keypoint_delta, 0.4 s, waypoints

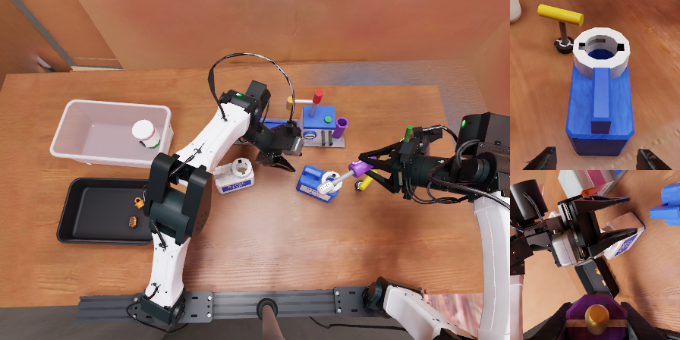R 218 525 212, -74 55 39, 36 81 -47, 27. L 93 675 279, 76 57 -32, -39 0 -92, 45. Camera 801, -1 94 35, 100 1 0

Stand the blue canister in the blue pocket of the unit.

R499508499504517481484474506 L505502497502488489508489496
